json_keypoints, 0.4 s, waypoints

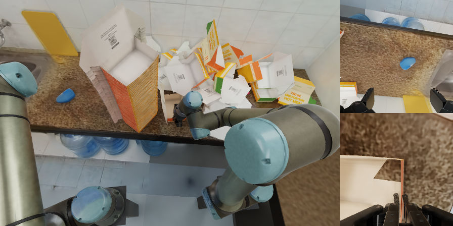R 407 -48 40, 25 16 -96, -97 -1 -25, 7. L 379 530 431, 49 1 -87, 0 100 1, 88. Camera -64 64 914, 50 -9 -86, -10 -99 4
{"right": {"points": [377.9, -67.0, 154.8, 420.5, -47.5, 43.6, 394.1, -47.8, 36.7]}, "left": {"points": [320.2, 529.1, 535.9, 379.0, 584.0, 431.9, 379.4, 476.5, 431.0]}}

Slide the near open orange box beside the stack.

{"right": {"points": [345.2, -73.7, 154.8, 387.4, -53.7, 43.5, 361.4, -54.3, 36.7]}}
